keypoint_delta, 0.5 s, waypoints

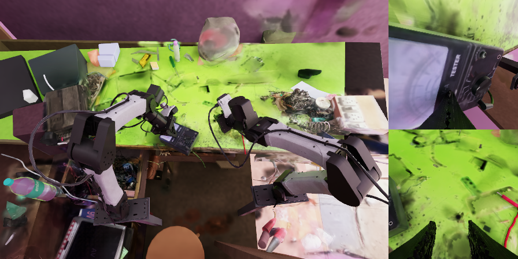R 89 715 436, -43 64 63, 81 -3 58, 38. L -98 777 380, 52 84 -15, 83 -54 -16, 0. Camera 839, -2 89 46, 100 2 0

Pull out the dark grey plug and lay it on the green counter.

R465474445500518474502518486 L495521496482510494480507493
